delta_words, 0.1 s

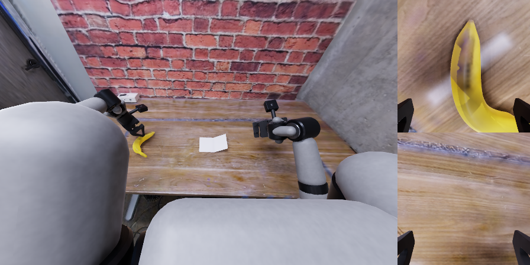R 308 407 431, 13 66 74, 98 -20 1, 89. L -319 470 472, 16 97 19, 75 0 -66, 89. Base. Camera 550, 0 72 70, 100 0 0

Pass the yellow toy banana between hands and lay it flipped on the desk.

R right 0 tipaway 0 L right 1 down 9 near 1 tipaway 0 open 1 B500500500
